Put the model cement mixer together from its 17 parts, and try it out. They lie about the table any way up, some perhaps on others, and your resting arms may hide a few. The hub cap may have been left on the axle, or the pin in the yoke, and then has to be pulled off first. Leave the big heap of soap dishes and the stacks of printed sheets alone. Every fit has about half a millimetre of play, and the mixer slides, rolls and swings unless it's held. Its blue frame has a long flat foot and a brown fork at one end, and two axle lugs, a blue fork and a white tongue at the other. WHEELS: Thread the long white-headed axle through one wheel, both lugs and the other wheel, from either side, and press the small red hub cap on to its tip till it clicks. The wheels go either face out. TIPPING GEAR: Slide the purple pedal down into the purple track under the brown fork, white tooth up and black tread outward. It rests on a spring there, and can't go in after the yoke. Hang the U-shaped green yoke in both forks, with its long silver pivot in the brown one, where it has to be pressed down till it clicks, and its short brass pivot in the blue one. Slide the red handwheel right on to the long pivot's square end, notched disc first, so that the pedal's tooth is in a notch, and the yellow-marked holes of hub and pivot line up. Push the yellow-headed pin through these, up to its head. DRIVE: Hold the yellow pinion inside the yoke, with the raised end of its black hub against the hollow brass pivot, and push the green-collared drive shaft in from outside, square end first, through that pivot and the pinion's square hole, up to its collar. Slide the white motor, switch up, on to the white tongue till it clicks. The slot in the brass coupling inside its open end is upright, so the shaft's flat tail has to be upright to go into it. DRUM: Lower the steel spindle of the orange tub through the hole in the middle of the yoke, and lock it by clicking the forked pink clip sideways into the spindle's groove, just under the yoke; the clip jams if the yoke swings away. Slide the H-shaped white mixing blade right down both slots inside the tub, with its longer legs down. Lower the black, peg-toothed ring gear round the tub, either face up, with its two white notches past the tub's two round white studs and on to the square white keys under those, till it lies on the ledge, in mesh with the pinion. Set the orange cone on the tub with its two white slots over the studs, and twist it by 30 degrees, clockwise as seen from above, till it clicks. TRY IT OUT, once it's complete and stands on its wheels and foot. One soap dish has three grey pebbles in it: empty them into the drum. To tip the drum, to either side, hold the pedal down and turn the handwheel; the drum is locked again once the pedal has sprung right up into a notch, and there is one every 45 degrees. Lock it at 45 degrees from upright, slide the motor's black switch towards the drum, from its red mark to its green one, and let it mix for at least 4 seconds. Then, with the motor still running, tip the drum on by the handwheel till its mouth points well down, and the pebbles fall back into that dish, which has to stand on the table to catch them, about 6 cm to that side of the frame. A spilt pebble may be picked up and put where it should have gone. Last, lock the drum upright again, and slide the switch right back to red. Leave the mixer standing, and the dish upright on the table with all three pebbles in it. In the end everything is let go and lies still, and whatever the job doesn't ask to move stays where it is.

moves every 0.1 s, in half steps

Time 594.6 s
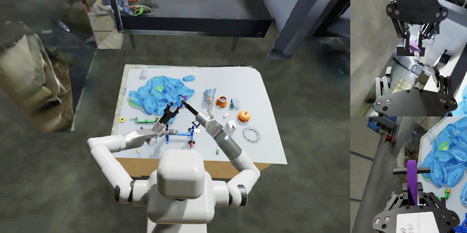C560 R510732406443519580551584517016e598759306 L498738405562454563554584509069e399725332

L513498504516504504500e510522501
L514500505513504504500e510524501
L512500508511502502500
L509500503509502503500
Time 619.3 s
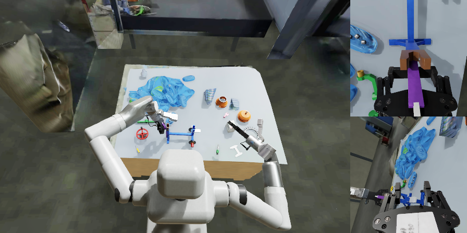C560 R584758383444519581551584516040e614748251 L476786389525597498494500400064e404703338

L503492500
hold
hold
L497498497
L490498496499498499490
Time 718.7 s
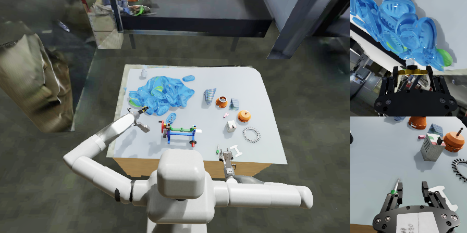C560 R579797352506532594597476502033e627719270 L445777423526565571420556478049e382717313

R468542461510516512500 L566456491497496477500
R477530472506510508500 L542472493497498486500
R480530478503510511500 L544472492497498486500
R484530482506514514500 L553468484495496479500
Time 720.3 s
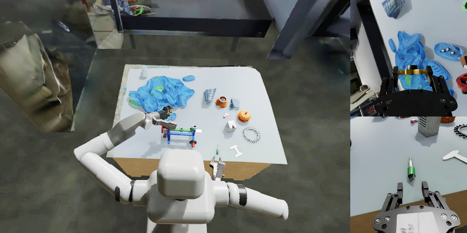C560 R569810345522526594597501477033e616749261 L490759405555559560471580448049e388723321

Re489504462 L557516463485498481500
R505504494 L555524462484500482500
R504502496 L554530460481498482500
L558536456481498482500e523548508
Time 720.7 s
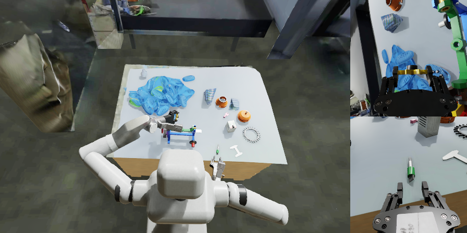C560 R570811345522526594597501477033e615749256 L501763398561558554482577439049e391728323

Re489504471 L537524472488500489500e516536504
Re486504465 L535530472488500489500
R503504494 L539534471487498488500
R501504496 L544542465486500489500
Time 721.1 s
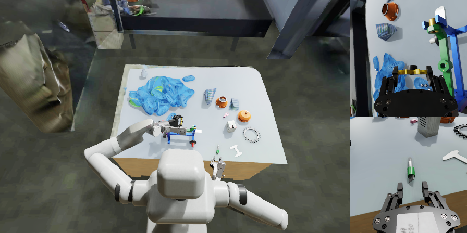C560 R570811345522526594597501477033e613750252 L508769392565557550489573432049e394734324

L537536469487500490500
Re488502475 L528532477490500493500
Re486504471 L521528481491500495500
R505504494 L517524485493500496500
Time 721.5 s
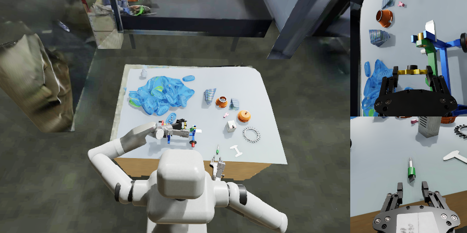C560 R570811345522526594597501477033e612750249 L513773388568556547492569428049e396738324

R503502497 L514522488494500497500
L511518488
Re488502478 L510516490496500499500
Re486504474 L510514490494500497500
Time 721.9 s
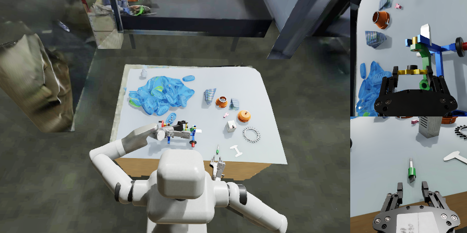C560 R570811345522526594597501477033e611750247 L515776387569556545493567426049e397740324

R503502494 L511514491
R501502496 L511512491497500497500
L507510493
L504508496
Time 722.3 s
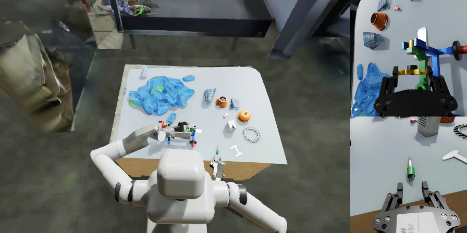C560 R570811345522526594597501477033e610750246 L517777385570556545495566425049e398741324

Re493502487 L503506497
Re493502487 L503504497
L501504499
L501504499
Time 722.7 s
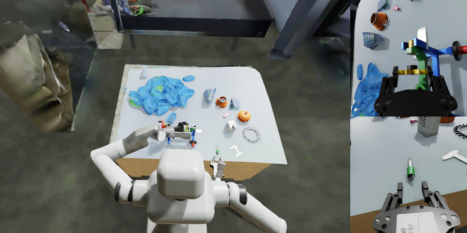C560 R570811345522526594597501477033e609751244 L517778385570556544495566425049e398741324

L501504499
L503504497
L503504497
L501504499
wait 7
R505506521
R508510538500500497500
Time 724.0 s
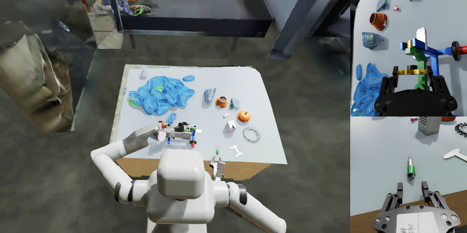C560 R570812347522527594597500477033e609751245 L517778385570556544494566425049e398742324

R508504538
R507504531
R506506528
R506504525e490514502
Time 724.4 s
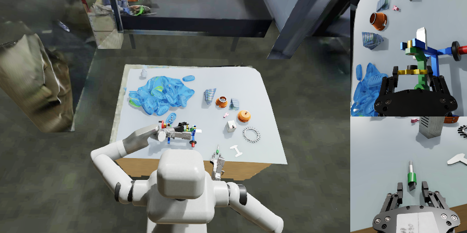C560 R571813352522527594597500477033e608754247 L517778385570556544494566425049e398742324

R505502521e490512499
R506502517
R506502514
R505502515
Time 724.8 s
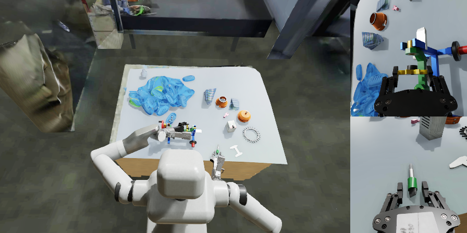C560 R572814355522527594597500477033e607756247 L517778385570556544494566425049e398742324

R503502514
R502500510500502500492
R502500507500502500492
R502500504501500501487
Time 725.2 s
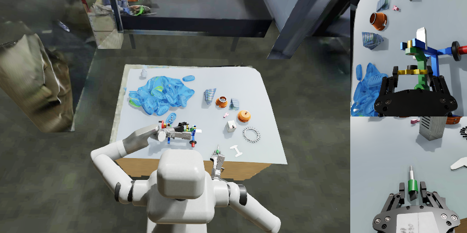C560 R572815357523526594597500476025e606757248 L517778385570556544494566425049e398742324

R502500504501500501491
R503500503500500500485
R501500501500500500489
R500500500500500500493
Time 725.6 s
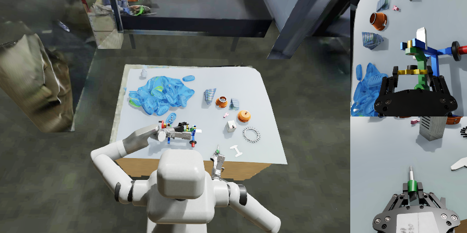C560 R573815357523526594597500476016e606756248 L517778385570556544494566425049e398742324

R501498501500500500493
R501498501500500500493
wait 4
R499482501
R499464501
R500456500
R500456497
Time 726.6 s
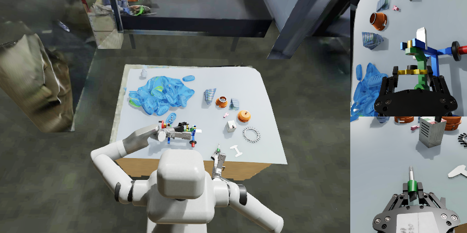C560 R573808358523526594597500476016e608754248 L517778385570556544494566425049e398742324

R499474499
R499490499
hold
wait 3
R499500501505486494490 L500494494490502488500
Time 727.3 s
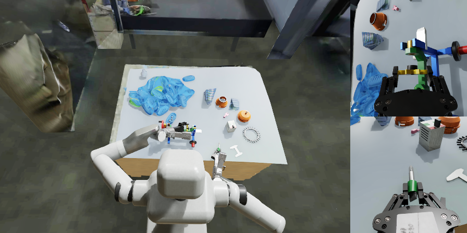C560 R572805358521525594598500478016e610752248 L518778385571556543495565424049e398742323

R497496503508474488490 L500490489480502478500
R500498506508468483490 L488484489477500475500
R497494509509468484490 L490478482477500475500
R498490514511468486490 L488476481477500475500
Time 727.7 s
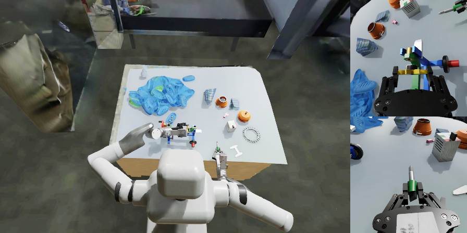C560 R571804359502518598600491500016e616745252 L517774381581548533505552414049e395743319

R496486516511468486490 L491476478477502475500
R496482521511468483490 L491482483477502475500
R494480524511468483490 L491486489477502475500
R492476526512468484490 L491496497487500485500
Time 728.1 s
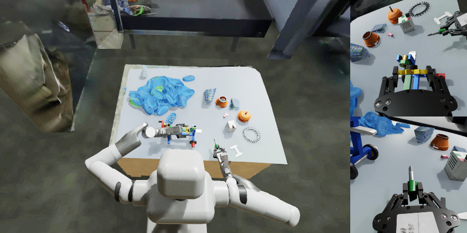C560 R569800363480511597596480522016e620739256 L516770377589538525510536407049e392745315

R491474527511468486490 L494502503
R491474530511468486490
R491472533512468484490
R491472533512468484490
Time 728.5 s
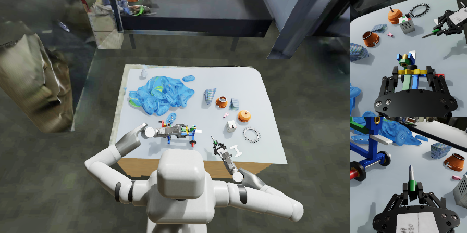C560 R565796368458508591585469542016e623735261 L516771377590537525511536407049e392745314

R488470533514468485490
R488468533514470485490
R487468534514470485490
R487468534514468485490
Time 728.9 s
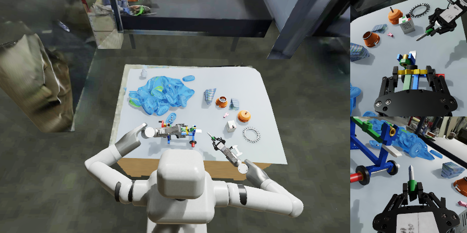C560 R562791373439506579570457558016e623735265 L516770377590537525511536407049e392745314

R487468534514470485490
R485470536512470487490
R483470533512470487490
R483470533514470485490
